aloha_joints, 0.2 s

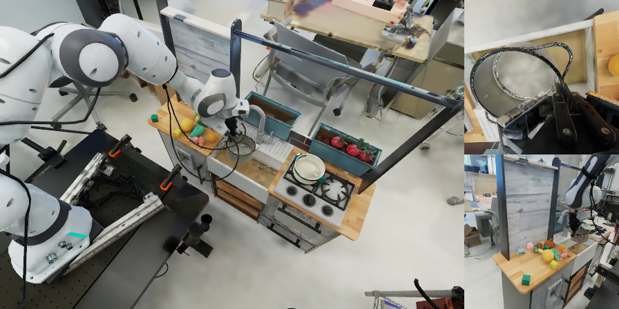R joints 3 58 -18 -94 12 150 -7, 635 -175 78, -4 -15 -99, 16 97 -15, 6. Camera 134 -515 926, 44 29 -85, 56 -83 0
[0.057, 1.013, -0.312, -1.634, 0.217, 2.616, -0.125, 0.07]

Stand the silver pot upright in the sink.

[0.019, 1.143, -0.288, -1.489, 0.231, 2.587, -0.096, 0.00]
